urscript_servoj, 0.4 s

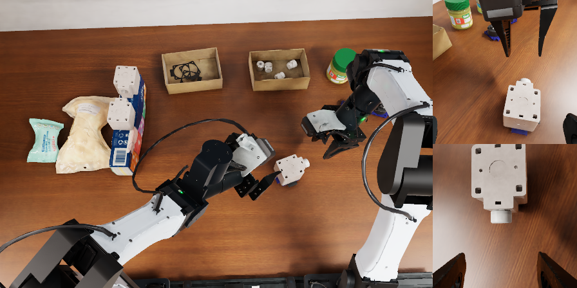R joints -5 123 94 -84 -21 -115, 321 -218 89, -33 39 -86, 93 31 -22, 52. L joints -44 87 36 24 15 8, 276 -67 152, 45 -77 -45, -86 -51 1, 89. Camera 19 37 900, 36 0 -93, -3 -100 -1
servoj([-0.0847, 2.1522, 1.6377, -1.4644, -0.3622, -2.0138]) # right
rq_move(118) # right
servoj([-0.7617, 1.5187, 0.6236, 0.4114, 0.2578, 0.1398]) # left
rq_move(21) # left

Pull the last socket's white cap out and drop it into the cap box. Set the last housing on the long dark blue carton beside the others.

servoj([-0.0591, 2.1042, 1.5893, -1.4298, -0.3604, -2.0018]) # right
rq_move(119) # right
servoj([-0.7826, 1.7264, 0.6679, 0.5688, 0.3668, 0.2015]) # left
rq_move(19) # left
